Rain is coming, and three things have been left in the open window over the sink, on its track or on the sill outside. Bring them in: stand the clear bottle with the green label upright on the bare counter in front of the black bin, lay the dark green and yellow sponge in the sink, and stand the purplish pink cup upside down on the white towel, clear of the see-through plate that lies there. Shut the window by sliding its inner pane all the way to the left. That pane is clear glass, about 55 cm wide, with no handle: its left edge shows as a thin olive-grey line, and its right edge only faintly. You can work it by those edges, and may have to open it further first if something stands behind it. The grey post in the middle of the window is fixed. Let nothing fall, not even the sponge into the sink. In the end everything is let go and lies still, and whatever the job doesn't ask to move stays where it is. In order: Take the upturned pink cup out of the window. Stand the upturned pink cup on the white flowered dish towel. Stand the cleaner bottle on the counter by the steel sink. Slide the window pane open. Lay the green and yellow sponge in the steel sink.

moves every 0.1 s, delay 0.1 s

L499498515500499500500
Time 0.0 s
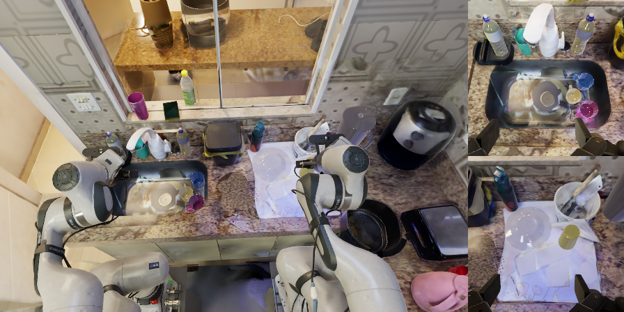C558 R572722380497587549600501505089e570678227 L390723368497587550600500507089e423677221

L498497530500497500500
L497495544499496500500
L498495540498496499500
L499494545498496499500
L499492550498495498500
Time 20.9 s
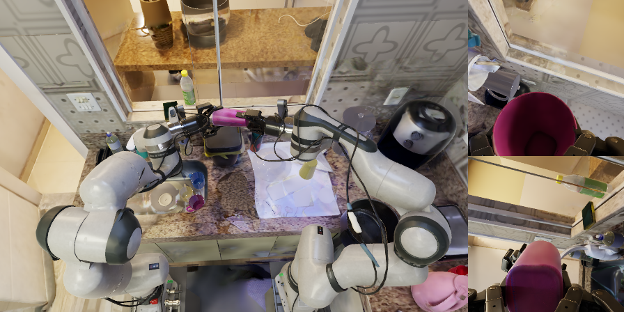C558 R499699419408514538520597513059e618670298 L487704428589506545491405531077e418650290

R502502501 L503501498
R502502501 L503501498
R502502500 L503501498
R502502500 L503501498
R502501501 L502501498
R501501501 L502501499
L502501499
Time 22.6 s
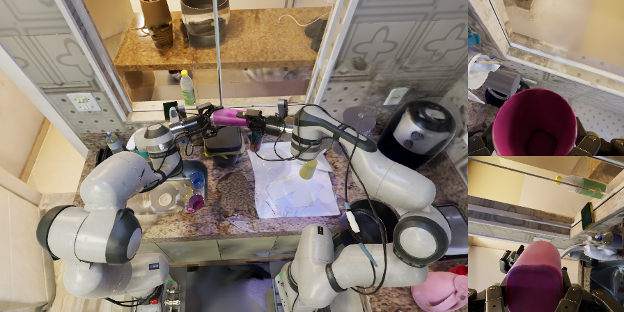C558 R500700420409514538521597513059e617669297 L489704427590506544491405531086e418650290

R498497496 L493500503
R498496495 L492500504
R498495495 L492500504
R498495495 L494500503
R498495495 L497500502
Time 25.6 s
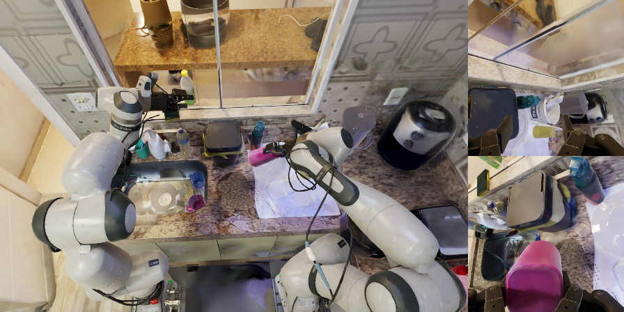C558 R533733398444576533581558507059e594660262 L450703447576548544557419490062e412651300

R525539489491499483490 L483503534512506514500
R528542488491498481490 L480504537514506517500
R532547488490496478490 L476504542516507520500
R534549487490495477490 L475503544516507521500
R534550488490495477490 L475504546516508521500
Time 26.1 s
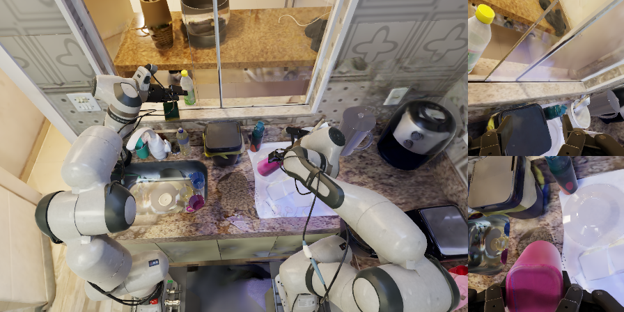C558 R541745395461588527592538511059e587657263 L440703456566558548573436477062e410653305

R535550489490495477490 L476504546516508521500
R535550489490495478490 L477505547517509521500
R535551489490495478490 L478505547517509522500
R531553490491496481490 L480506546516508521500
R527555491493497484490 L482506546515508520500
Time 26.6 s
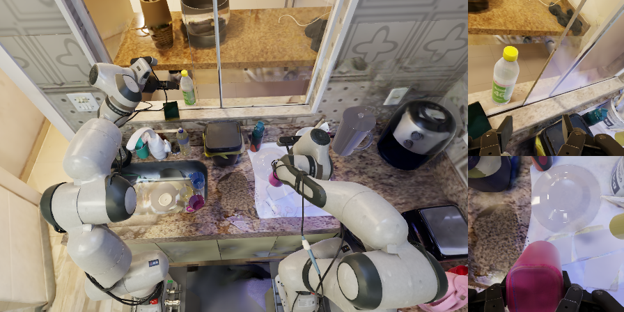C558 R551760391483597518597513519059e580653269 L429703468551566555586465462062e408655312

R521548494495499489490 L488506539512507516500
R517548495496501491490 L492506544511507515500
R515547495496502493490 L495506549511508515500
R513543495497502495490 L497507548510507514500
R512538495497502496490 L505508546507506509500
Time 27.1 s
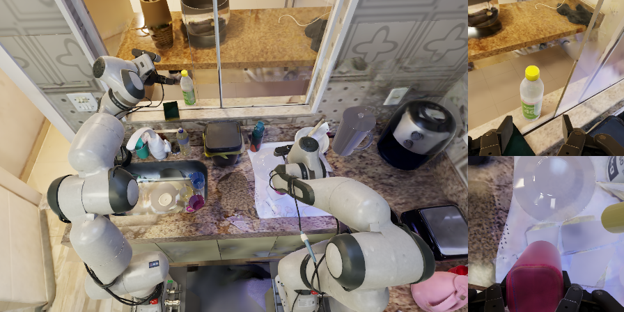C558 R555775389494599514597503524059e575651278 L422702480540568562588490454062e407659320

R511531496497503497490 L511508542505506505500
R510525497498503497490 L514508538503505503500
R510521497498503498490 L514507534503504502500
R510519497498503498490 L513508529502504501500
R510517497498503498490 L512508525501503500500
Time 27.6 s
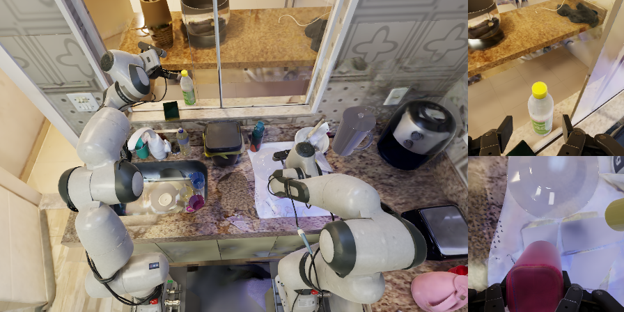C558 R556783389495599513597501524059e573650285 L425702490538567564587499450062e407665329

R510516497498503498490 L510508522
R509516496498503498490 L509509519
R509516496498503499490 L509509518
R509516496498503499490 L510509517
R509514496498503499490 L509510514
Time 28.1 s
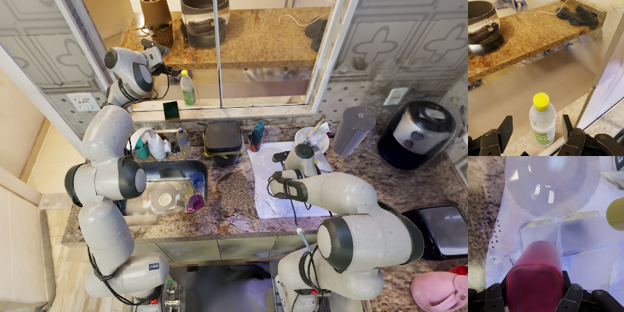C558 R556785389496599513597501524059e572649287 L426702495538566565586500449062e407668333

R509513496498503499490 L508510511498502500500
R509511496498503499490 L506511508498502500500
R509510496498503499490 L505511507498502500500
R509510497498503499490 L505511506497502500500
R509510497498503499490 L505511505497502500500
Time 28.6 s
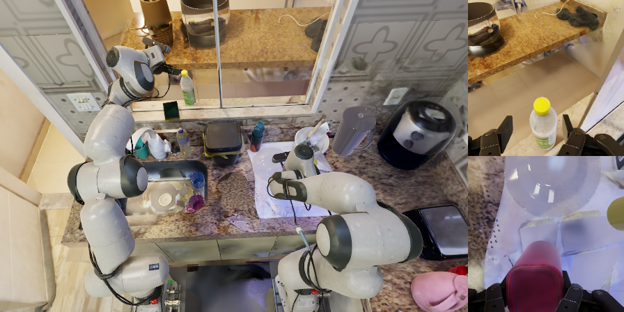C558 R556786389496599513597501524059e571649288 L427702497538566565586501449062e407670335

R508509497498503499490 L505509505
R505506498 L503506505
R503503499 L502502503
hold
hold
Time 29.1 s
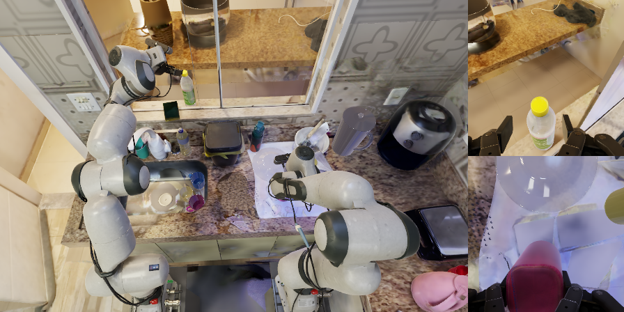C558 R558789388497599511598500521059e571649290 L429705499539567563585499447062e407672338

R500498501 L499498498
R500498501 L499500498
R500498501 L500501498
R499498501 L500501498
R499498501 L500501498
R499498501 L500501498
L500501498
L500501498
L500501498
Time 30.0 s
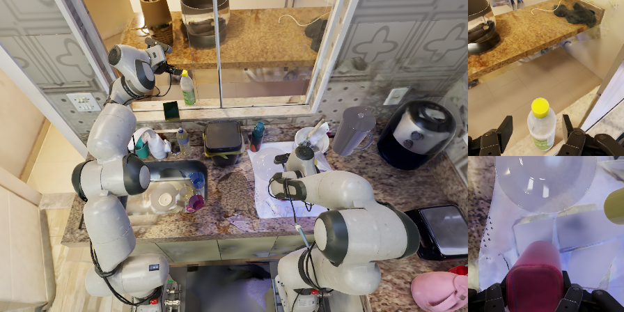C558 R558789388497599511598500521059e571649290 L429704499539567563585500447062e407673338

L500501498
L500501498
L500501498
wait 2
L500499498
L500498498
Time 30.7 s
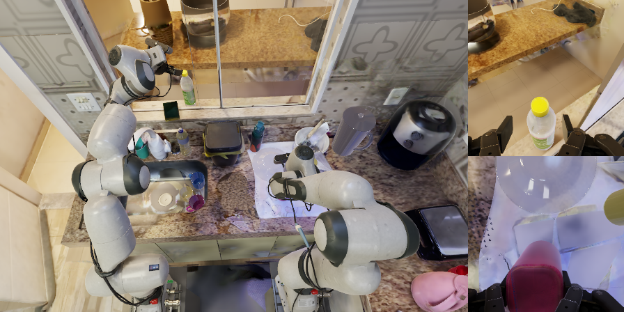C558 R558788388497599512598500521059e571649290 L429705499539567562585499447062e407672338

L500498499
hold
hold
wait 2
R500509499 L503510507
R500517499 L507520515
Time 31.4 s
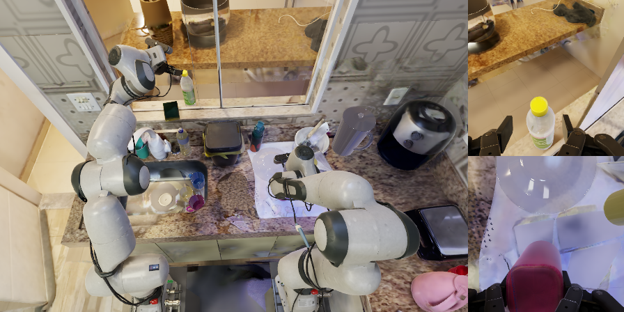C558 R558788388497599512598500521059e571649290 L429704498539568562585499447062e408672338

R500523499 L511529522
R500527500 L514534530
R500525502 L514530533
R499522502 L513524535503499499500
R499518503 L510515532504499499500
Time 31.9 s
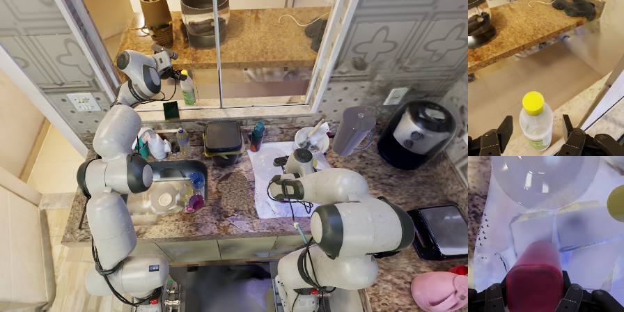C558 R558793387498599510598499521059e569649294 L432715501539569560585499447062e408676342

R498515503 L508509529504499499500
R497512503 L506505525503499499500
R497511503 L504503522503499499500
R497509503 L503501519503499499460
R498508503 L502501516503499499460
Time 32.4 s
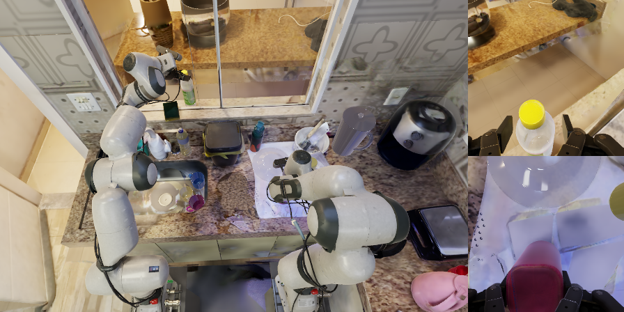C558 R559796387499599510598499521059e568649298 L435719506539569561585499447061e409682346

R498507503 L501500514502499499460
R498507503 L501500513502499499460
R499506502 L501500513502499500461
R500505501 L501500513502499500471
R501503500 L501500512502500500472
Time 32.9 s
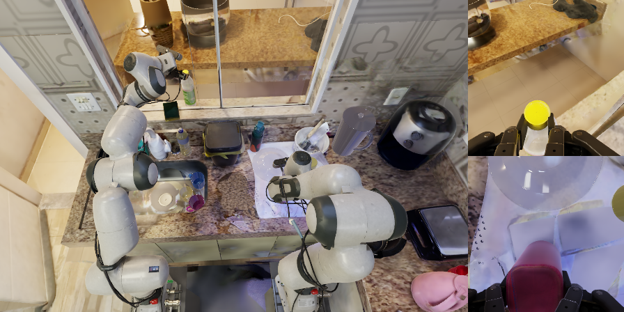C558 R558797388497599512598500520059e568650299 L435719508539568562585498447028e410683347

R501503499 L500500509502500500472
R501503498 L499500506501500500472
R500503498 L498500503
R500503498 L498500501
R500503498
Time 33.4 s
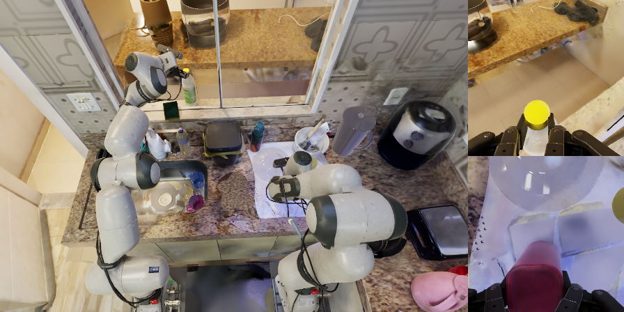C558 R558797388497599512598500521059e568650300 L435719510540567563585499448028e410686349

R500503498 L499500498
R500503498 L499495497
R500503498 L499491497
R500503498 L497481496
R500503498 L497473495
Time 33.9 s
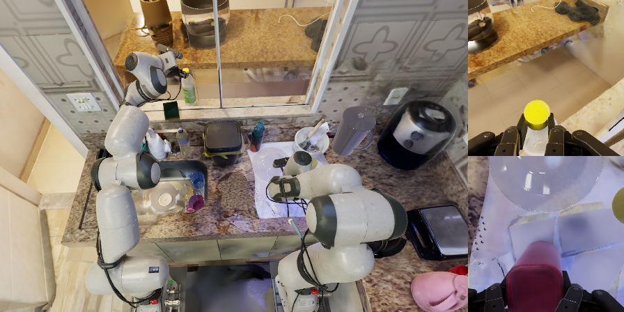C558 R558797388497599512598500521059e568650300 L435719511539567563585500448028e410687350

R500503498 L498470495
R500503498 L499469495
R500503498 L499471495
R501503498 L500474494
R500503498 L500476495
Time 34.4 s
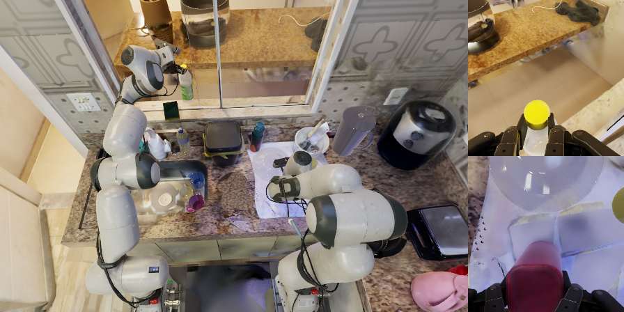C558 R558797388497599512598500521059e568650300 L433712510539568563585500448028e410687350

R500503498 L500478495
R500503498 L500479495
R501503498 L500480495
R501503498 L501480495
R501503498 L501483495
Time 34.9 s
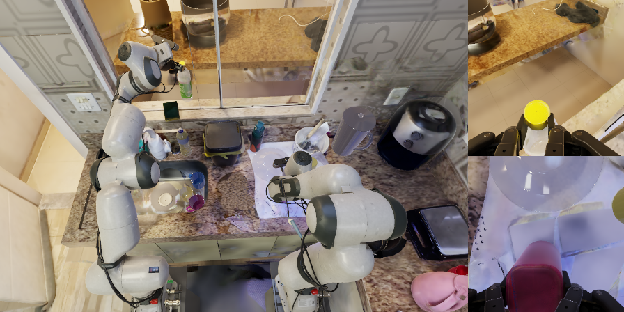C558 R558797388497599512598500521059e568650300 L432708510538568563585500448028e410687350

R500503498 L502485496
R500503498 L502488496
R501503498 L502489496
R501503498 L502490496
R501503498 L502490496
R500503498 L502490496
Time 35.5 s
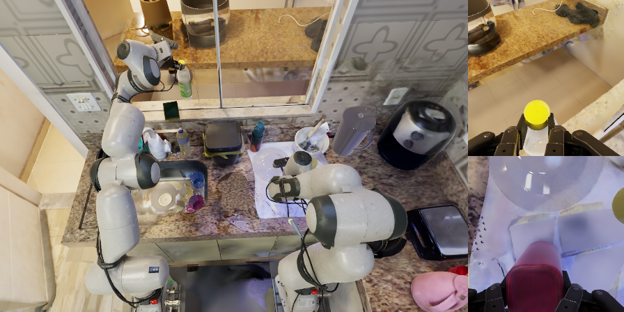C558 R558797388497599512598500521059e568650300 L432706509538568563585500448028e410687350

R501503498 L502492496
R501503498 L502495497
R501503498 L502497497
R501503498 L501499497
R501503498 L501499498
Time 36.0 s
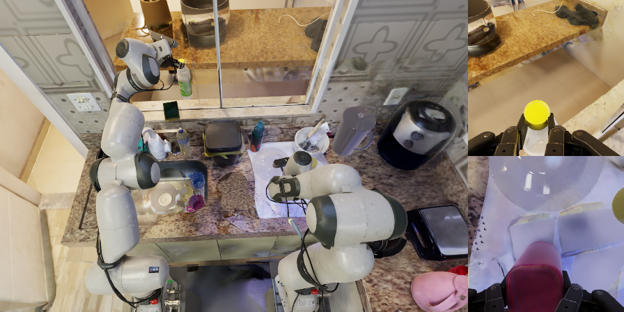C558 R558797388497599512598500521059e568650300 L432704509539567563585500448028e410686350

R501503498
R501503498
R501503498
R501503498
R501503498 L499501499
R501503498
R501503498
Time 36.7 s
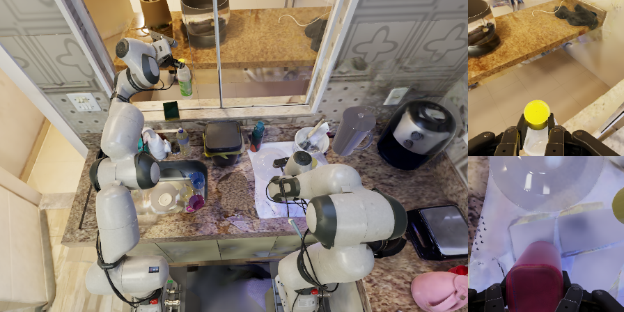C558 R558797388497599512598500521059e568650300 L433704509539567563585499448028e410686349

R501503498
R501503498
R501503498
R501503498
R501503498
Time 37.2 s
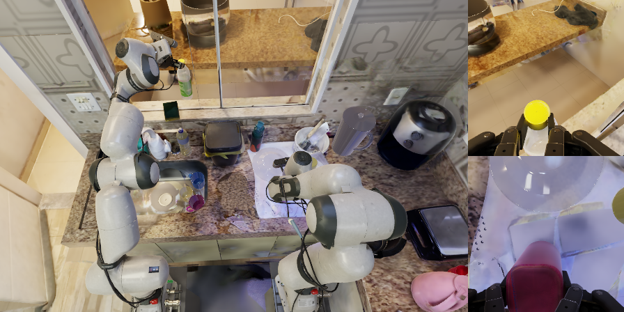C558 R558797388497599512598500521059e568650300 L433704508539567563585499448028e409686349

R501503498
R501503498500500500530 L501513498502500499490
R501502498500500500530 L502526495
R500501498499500500530 L502533496504500499490
R500498499500500500523 L501534497505501500490
R499492502500500500514 L500527497504501500490
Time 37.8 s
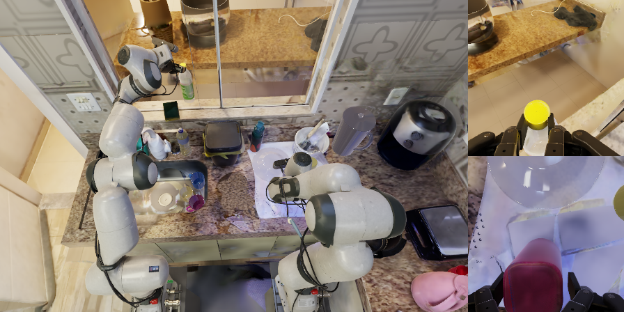C558 R558799387497599511598500521083e567650301 L434712508541565563585497448028e409683347

R499488503501500500505 L498520498503500501490
R499479503 L497512499503500502490
R499471503 L497506500503500502490
R499458502 L498503501504500502490
R500451501 L497501502504500501490
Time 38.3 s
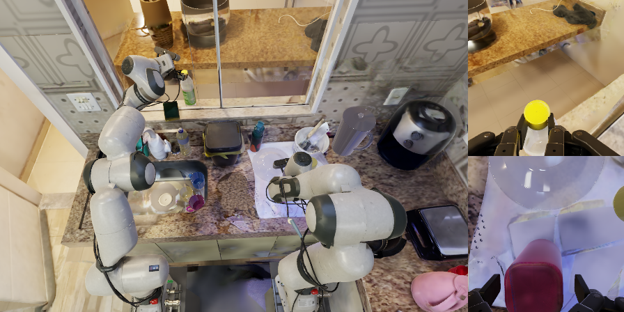C558 R558797388497599511598501522089e568650299 L434719507541565563585497448028e408681346

R501451500 L497500503503500501490
R504454499 L497500503503500501490
R505460497 L497500503503500501490
R506465497500502498500 L498500503503501501490
R507470497500502497500 L498500504503501502490
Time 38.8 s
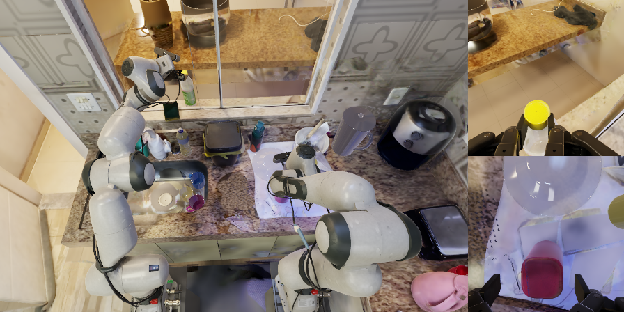C558 R556785389494599512597503523089e572649288 L434719506541565564585497448028e408680345

R507477497499502497500 L498500504
R508481497499502496500 L498500503
R508485498499503496500 L499500502501500501530
R508486498499503496500 L500500502500500500530
R508486499499503496500 L500500502500500500530
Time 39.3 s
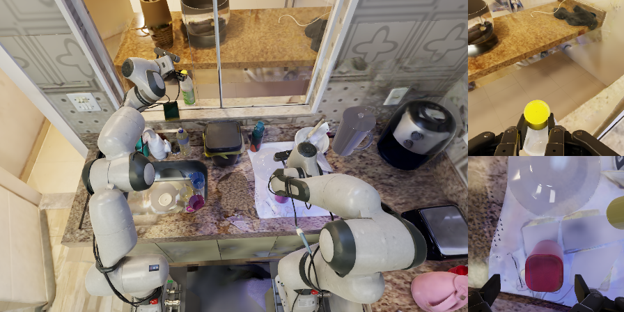C558 R556783388494599512597503524089e573650284 L433719507541564565585499447032e408680345

R508486499499503496500 L500500501500500500521
R507488498500502497500 L500500501500500500512
R504492497
R502496497
R500500497
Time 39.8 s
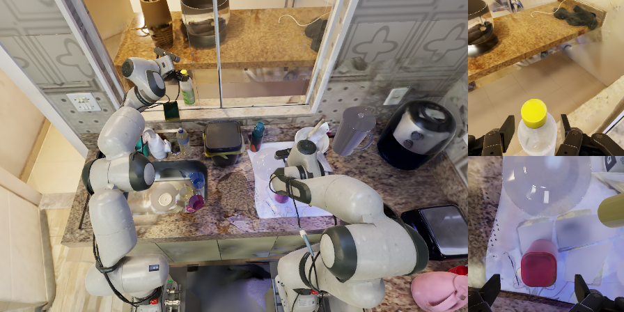C558 R558779388498599512598500522089e573650281 L433719507541564565585499447058e408680345

R500502498
R499503498
R499503499
R499503499
R499503500
R500502500 L502500504
